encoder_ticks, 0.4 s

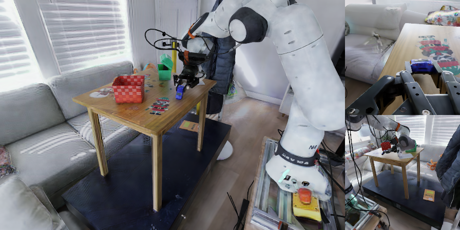R joints 9 34 -44 -102 65 59 31, 505 -14 42, -17 95 -27, 98 18 0, 32. Camera 145 670 366, 44 -73 -52, -86 -51 1
2152,2430,1543,885,2784,2725,2405,32

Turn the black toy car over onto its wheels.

2181,2429,1512,906,2729,2821,2404,0
